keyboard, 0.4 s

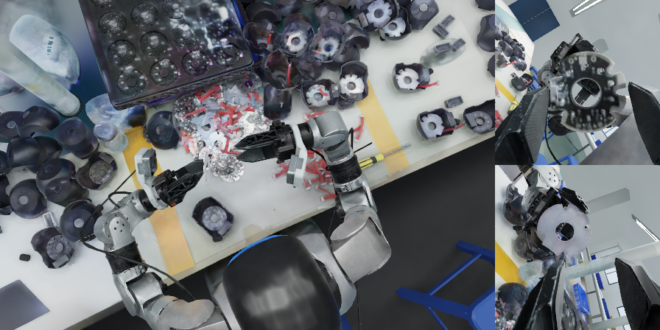R -11 724 151, -97 -4 -26, -4 -94 33, 36. L -84 744 121, 84 -34 42, -7 -84 -54, 57. Camera 958, 0 99 17, 100 0 0

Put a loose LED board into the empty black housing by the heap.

L> r1 x6
